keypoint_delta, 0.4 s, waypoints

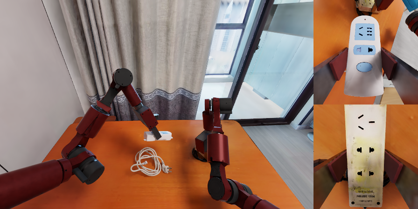R 281 612 445, 21 97 -16, -76 6 -64, 54. L -6 458 438, 47 86 -19, 38 -39 -84, 52. Base. Camera 649, 0 56 83, 100 0 0

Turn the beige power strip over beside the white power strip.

R501460499467503472529497524 L500500500484516535515484466 B500500500
